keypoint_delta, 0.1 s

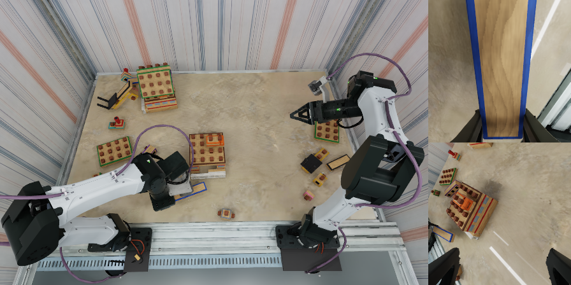R 265 629 457, -77 59 26, 63 59 51, 69. L -171 790 228, -1 100 0, 35 0 -94, 31. Camera 845, -1 87 49, 100 1 0

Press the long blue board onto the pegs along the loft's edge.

R500500500497497498503502502 L531481503494500535506500472
